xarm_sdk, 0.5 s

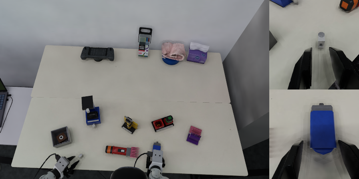R 216 -119 20, 69 -7 -72, -11 -99 -1, 53. L 179 283 31, 65 -56 -51, -65 -76 0, 25. Camera 26 -6 1099, 47 1 -88, 4 -100 1
right.set_servo_cartesian([215.7, -118.6, 20.0, -179.1, -44.3, -6.9])
right.set_gripper_position(552)
left.set_servo_cartesian([179.2, 283.0, 31.1, -180.0, -59.5, -40.6])
left.set_gripper_position(260)

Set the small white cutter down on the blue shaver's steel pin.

right.set_servo_cartesian([228.7, -122.1, 10.7, -180.0, -45.0, -6.6])
right.set_gripper_position(559)
left.set_servo_cartesian([179.4, 283.0, 31.2, -179.9, -59.5, -40.7])
left.set_gripper_position(263)
